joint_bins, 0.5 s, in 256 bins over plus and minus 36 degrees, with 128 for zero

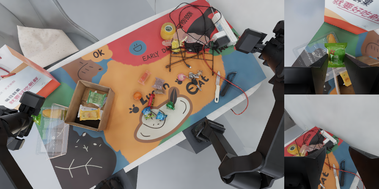R joints -52 63 75 -50 0 0, 194 -478 307, 49 -62 -61, -78 -62 0, 49. L joints 14 103 99 -68 1 -23, 392 325 177, 30 6 -95, 58 -80 13, 30. Camera 153 1 751, 19 -11 -98, -50 -87 0

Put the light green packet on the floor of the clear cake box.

128 128 128 128 128 128 147 133 128 125 130 128 122 80
